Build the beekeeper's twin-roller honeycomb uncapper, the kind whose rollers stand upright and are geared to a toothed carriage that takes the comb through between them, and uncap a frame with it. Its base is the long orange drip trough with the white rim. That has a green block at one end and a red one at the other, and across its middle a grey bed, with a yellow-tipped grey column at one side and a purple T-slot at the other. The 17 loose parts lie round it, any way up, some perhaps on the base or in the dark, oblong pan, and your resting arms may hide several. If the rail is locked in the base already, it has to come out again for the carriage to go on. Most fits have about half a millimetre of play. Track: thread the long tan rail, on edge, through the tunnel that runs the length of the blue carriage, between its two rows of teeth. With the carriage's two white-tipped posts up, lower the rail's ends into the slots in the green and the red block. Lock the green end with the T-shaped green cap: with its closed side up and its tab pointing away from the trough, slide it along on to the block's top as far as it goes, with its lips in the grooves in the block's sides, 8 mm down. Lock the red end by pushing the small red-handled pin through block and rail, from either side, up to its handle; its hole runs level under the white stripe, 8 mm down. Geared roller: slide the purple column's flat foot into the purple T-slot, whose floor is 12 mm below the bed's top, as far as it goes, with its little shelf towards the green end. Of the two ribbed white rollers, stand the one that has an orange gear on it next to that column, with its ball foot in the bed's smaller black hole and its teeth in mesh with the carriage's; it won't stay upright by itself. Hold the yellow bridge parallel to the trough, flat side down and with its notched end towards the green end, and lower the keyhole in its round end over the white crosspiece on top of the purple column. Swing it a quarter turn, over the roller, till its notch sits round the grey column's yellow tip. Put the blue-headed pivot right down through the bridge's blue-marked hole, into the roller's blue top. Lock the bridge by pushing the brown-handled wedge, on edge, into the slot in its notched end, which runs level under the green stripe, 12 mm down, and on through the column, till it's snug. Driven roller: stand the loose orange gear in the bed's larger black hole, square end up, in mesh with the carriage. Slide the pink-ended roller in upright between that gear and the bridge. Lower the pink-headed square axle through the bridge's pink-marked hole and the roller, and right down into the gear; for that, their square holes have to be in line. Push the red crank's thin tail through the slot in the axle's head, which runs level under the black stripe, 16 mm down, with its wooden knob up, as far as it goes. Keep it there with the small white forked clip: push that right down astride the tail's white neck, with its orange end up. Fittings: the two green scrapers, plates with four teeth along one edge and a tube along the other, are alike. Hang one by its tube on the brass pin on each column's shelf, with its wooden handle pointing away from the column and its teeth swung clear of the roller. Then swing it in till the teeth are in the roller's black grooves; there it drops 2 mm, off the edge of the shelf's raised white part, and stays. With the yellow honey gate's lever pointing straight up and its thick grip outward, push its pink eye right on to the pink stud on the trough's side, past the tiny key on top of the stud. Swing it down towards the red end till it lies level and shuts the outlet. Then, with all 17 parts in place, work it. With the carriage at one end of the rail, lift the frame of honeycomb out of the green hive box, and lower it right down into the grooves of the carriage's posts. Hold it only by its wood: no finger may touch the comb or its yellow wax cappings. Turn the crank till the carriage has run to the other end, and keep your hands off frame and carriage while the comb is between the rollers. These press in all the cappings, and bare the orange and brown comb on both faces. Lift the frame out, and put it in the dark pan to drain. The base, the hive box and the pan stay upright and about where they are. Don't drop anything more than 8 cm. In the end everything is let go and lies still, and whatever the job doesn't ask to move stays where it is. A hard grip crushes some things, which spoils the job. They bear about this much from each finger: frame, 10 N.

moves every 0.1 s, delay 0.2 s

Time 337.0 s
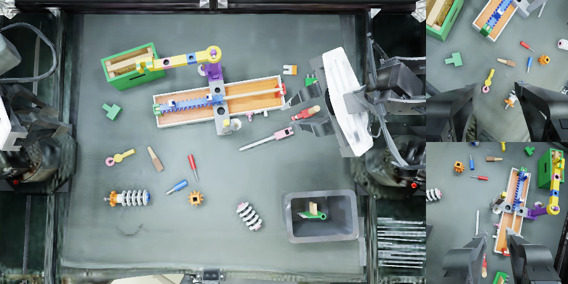C586 R533604265450587501463478590024 L429613269547588503432534565041

R532487482504493504500 L500512508493487503500
R533490482505493504500 L500513508493487503500
R534493482505493504500 L499513508493488503500
R534494482505492504500 L498513508493487503500
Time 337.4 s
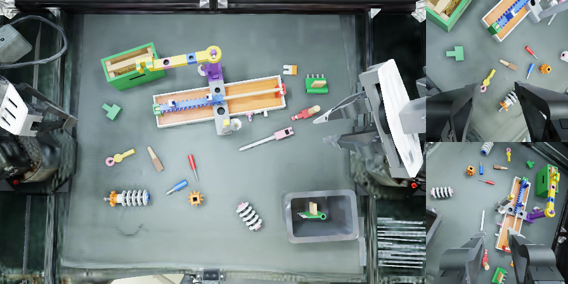C586 R544596257443582501459470586028 L429617271543590502421536550041

R534497483505492504500 L498513508493487503500
R535499485505493504500 L498513508493487503500
R534500485505493504500 L498513508493487502500
R532503487505493503500 L497515508492485503500
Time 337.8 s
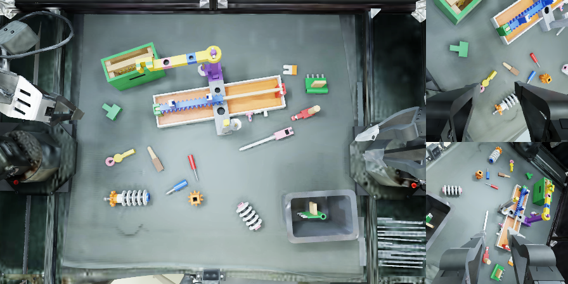C586 R557591250435576501455460580028 L429621275539592501413537534041

R531505487505493503500 L497517509491482504500
R519508493503496501500 L496518510490481504500
R506509497502497498500 L496518510490481504500
R499510503502500496500 L495519510490481504500
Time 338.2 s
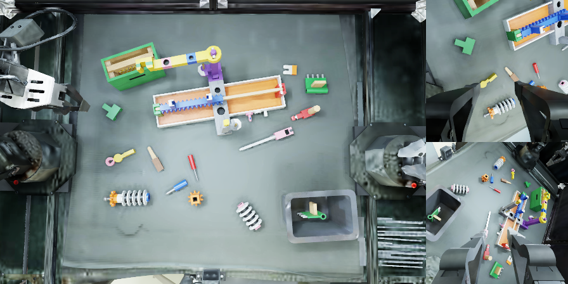C586 R569589245428570498452453574028 L429627278535594498407535512041

R497510503501501496500 L495519509491481504500
R497510503501501496500 L494519509491480504500
R497510503501501496500 L493519508491480504500
R496510503501501496500 L493519508491480504500
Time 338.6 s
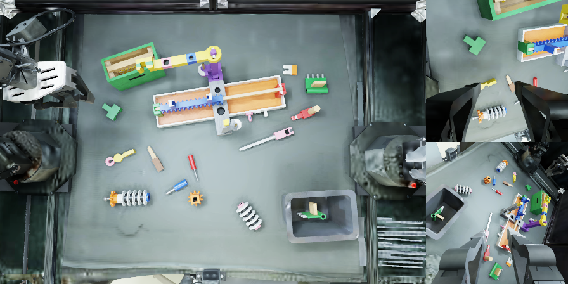C586 R570589245428570498452452573028 L428633282531595495406530485041

R496510503501501496500 L492519507491481505500
R496510503501501496500 L492519506491481505500
R496510503501501496500 L492520506491480504500
R496510503501501496500 L491520506492480504500
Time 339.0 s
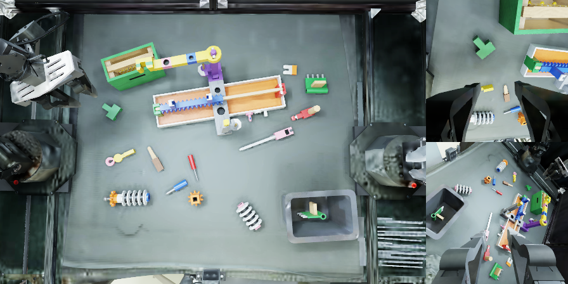C586 R570589245428570498452452573028 L427640286527596491411521460041

R497507502501501497500 L491520505492480505500
R497507502501500497500 L491520504491480505500
R496507501501500497500 L490521504491480505500
R496507501500500497500 L489523503492480505500
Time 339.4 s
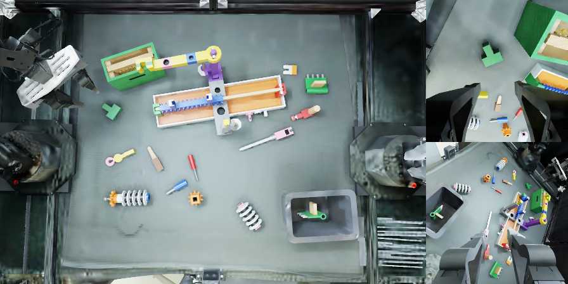C586 R570590245429570499452452573028 L424647288524596487423511438041

R496507500500500497500 L491522501493481505500
R497507501500500497500 L494515500495487503500
R497506501501500497500 L496513498496492502500
R496507502501501497500 L496512497497494501500
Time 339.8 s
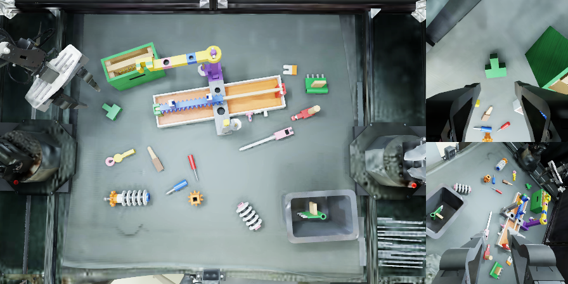C586 R570590245429570499452452573028 L422655290521596484437501422041

R497507501500500497500 L497512497498494501500
R497507500500499497500 L498510497498495501500
R496507501500500497500 L498508497498496500500
R497507502500501497500 L498505497499497500500
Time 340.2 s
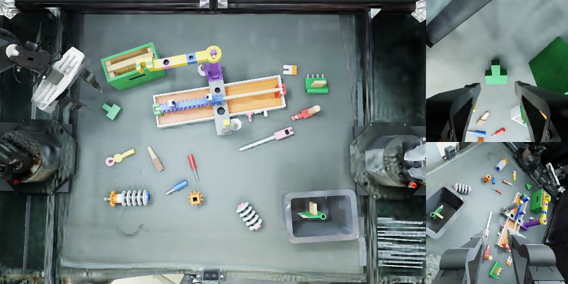C586 R570590245429570499451452573028 L422659290521596483442498419041

R497507501500500497500 L498504497
R497507501501500497500 L498505496
R497507501501500497500 L498506495
R496506501501500497500 L499505496
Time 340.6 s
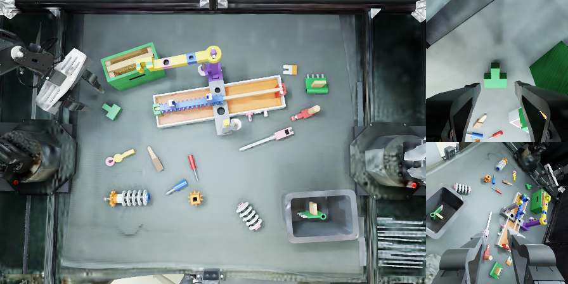C586 R570590246428570499452452573028 L422661290521596483444497417041

R496506500500500497500 L499503496
R497507500500500497500 L499501495
R497507500500500497500 L498501495
R497507501500500497500 L499500495
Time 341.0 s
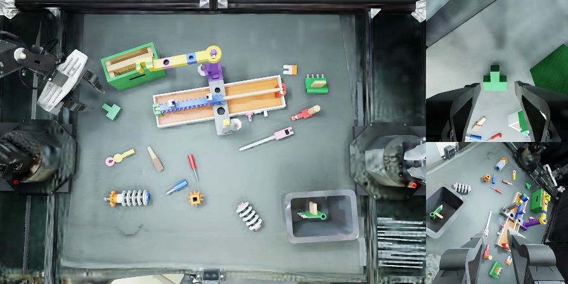C586 R570590246429570499452452573028 L422662290521596483444497417041

R496507501500500497500 L499500495
R497506501500500497500 L499500495
R497506502501501497500 L499500495
R497507501501500497500 L498500495
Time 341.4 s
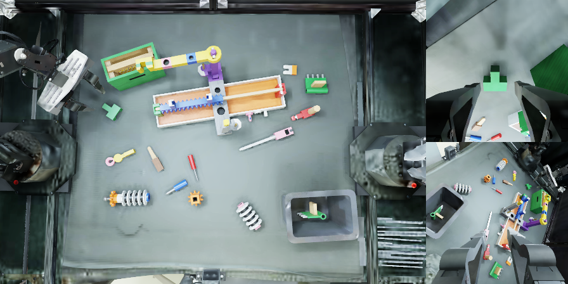C586 R570590245429570499452452573028 L422662290521596483444497417041

R497507500501499497500 L498500495
R496507500500500497500 L498500495
R497506501500501497500 L499499496
R497506501500500497500 L499499496
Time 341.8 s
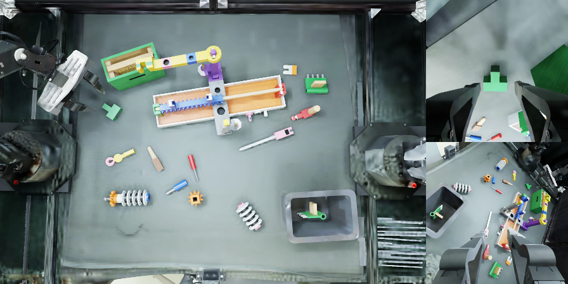C586 R570590245429570499452452573028 L422662290521596483444497417041

R497506500500500497500 L499499497
R497507501500500497500 L499499497
R496506501501500497500 L499499497
R496506502501500497500 L499499497
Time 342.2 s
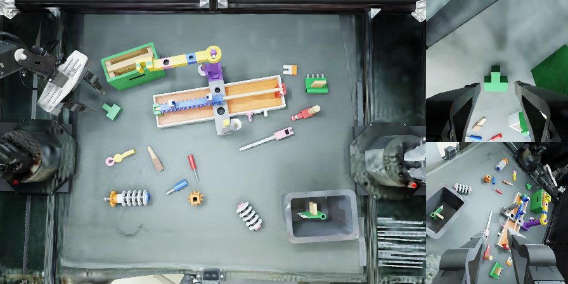C586 R570590245429570499452452573028 L422662290521596483445497417041

R497507501500500497500 L499499497
R497507501500500497500 L499499497
R497506501500501497500 L500499498
R496507501500500497500
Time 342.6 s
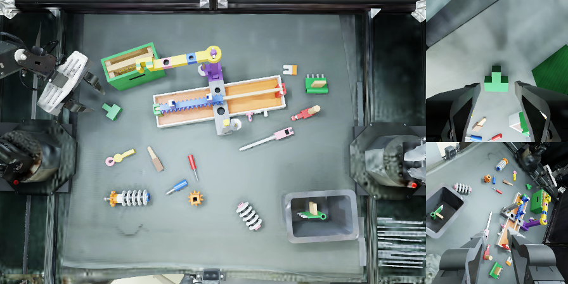C586 R570590245429570499452452573028 L422662290521596483445497417041

R496507500501500497500
R497506501501500497500
R497507499501499497500
R496507501500500497500
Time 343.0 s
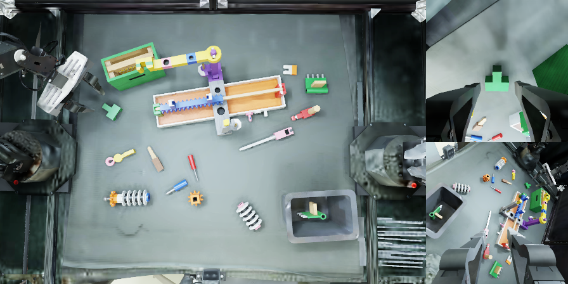C586 R570590245429570499452452573028 L422662289521596483445497417041

R496506500500500497500
R497506501500500497500
R497506501501500497500
R497506502501500497500
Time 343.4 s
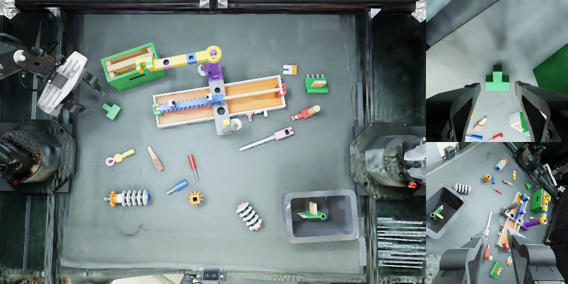C586 R570590245429570499452452573028 L422662289521596483444497417041

R497507501500500497500
R497507501500500497500
R496506501500501497500
R496506501500500497500
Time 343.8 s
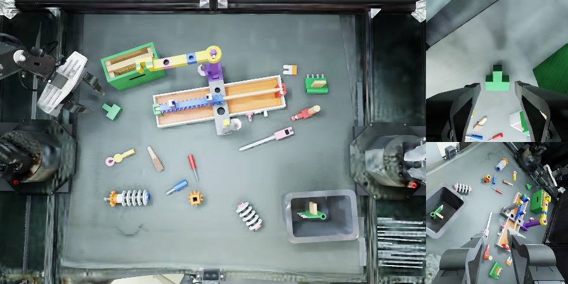C586 R570590245429570499452452573028 L422662289521596483444497417041

R497507500501500497500
R497506501501500497500
R497506500501499497500
R496506501500500497500
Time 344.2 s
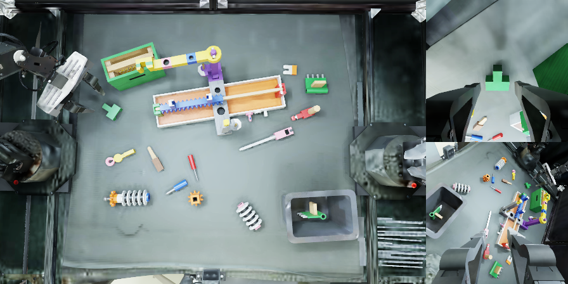C586 R570590246429570499452452573028 L422662289521596483444497417041

R497506501500500497500
R497507502500501497500
R497507501500500497500
R496506501501500497500 L500502500
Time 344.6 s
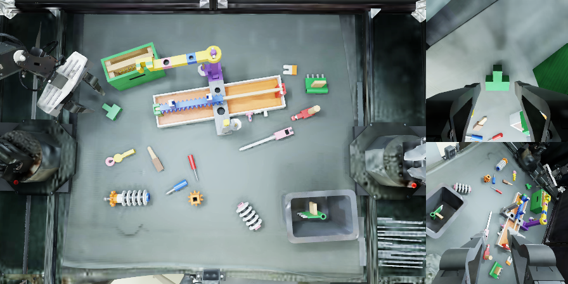C586 R570590246429570499452452574028 L422662289521596483444497417041

R497506502501500497500 L501504500
R497506501500500497500 L501506499
R497507500500500497500 L501508498
R497507501500501497500 L501508498
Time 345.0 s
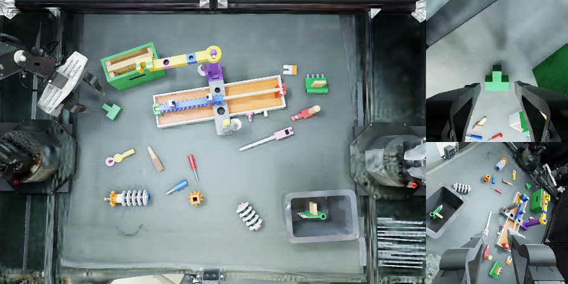C586 R570590245429570499452452573028 L422663289521596483445498417041

R497506501500500497500 L501508498
R497506500501499497500 L500508498
R497506501501500497500 L500508498
R497506501500500497500 L501508498
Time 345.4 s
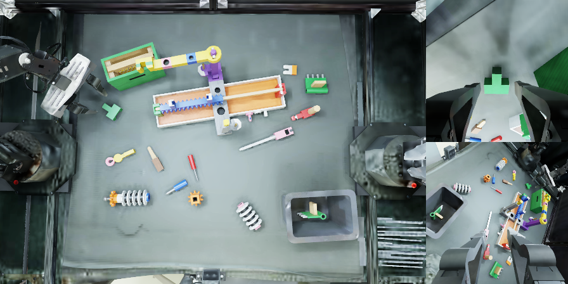C586 R570590245429570499452452573028 L423665289521596483445497416041

R497507500500500497500 L501508498
R497506501500500497500 L501508498
R497506501501500497500 L500508498
R497507501501500497500 L500508497
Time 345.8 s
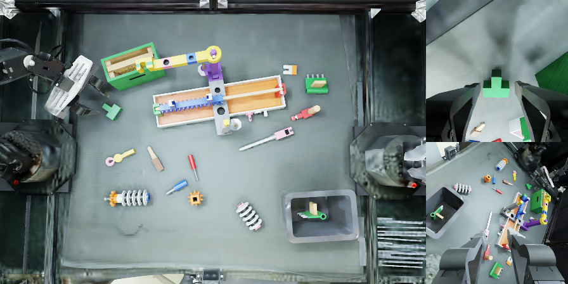C586 R570590245429570499452452573028 L423667289521596483445497416041

R497506501500500497500 L501508497
R497506500500500497500 L500509497
R497507501500501497500 L500507498
R497507501500500497500 L500506498
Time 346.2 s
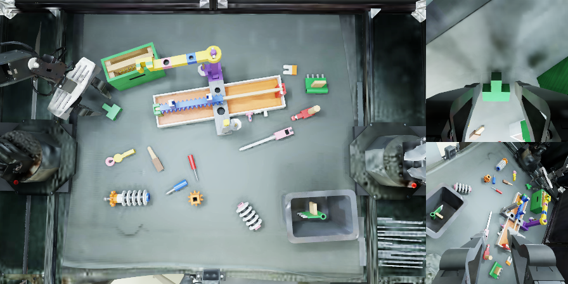C586 R570590245429570499452452573028 L424669288521596483445497416041

R497506501501500497500 L500507498
R496506501501500497500 L501508497
R497506501501500497500 L500506497
R497506500500500497500 L499505497
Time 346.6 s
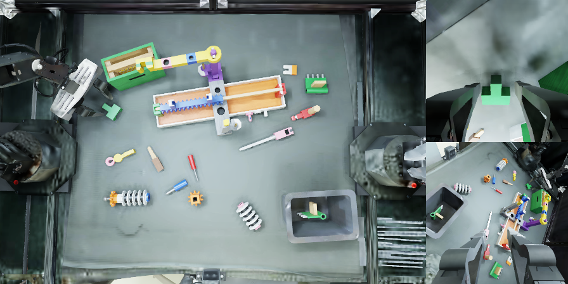C586 R570590246429570500452452573028 L424671288522596483445497416041

R497506500500500497500 L499505497
R497506501500500497500 L499506498
R497507501500500497500 L499506498
R497506502500500497500 L499506498
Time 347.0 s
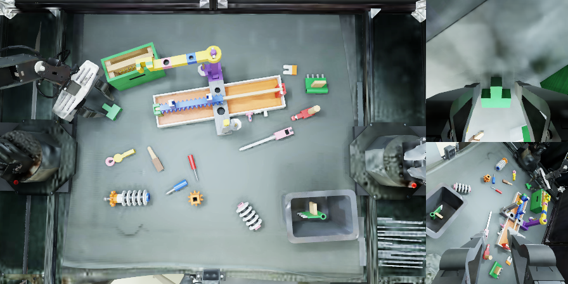C586 R570590245429570499452452573028 L424672288522596483445497416041

R497506501500500497500 L499506498
R496506502500501497500 L500500500500500500500
R496506500500500497500
R497506500501500497500
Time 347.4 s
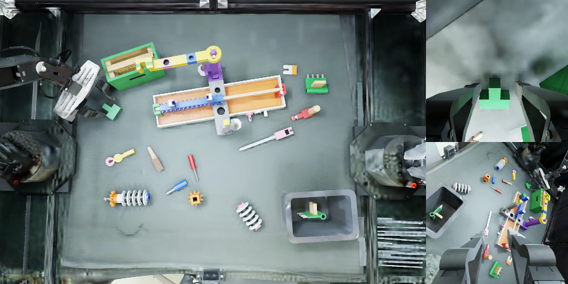C586 R570590246429570499452452574028 L425673288522596484445498416041

R497506500501499497500
R496506500501499497500
R496506501
R497506502500501497500
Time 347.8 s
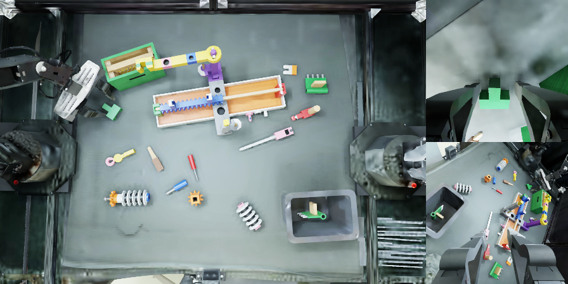C586 R570590245429570499451452573028 L425673288522596484445498416041

R496506501
R496506501
R496506501
R497506501501500497500
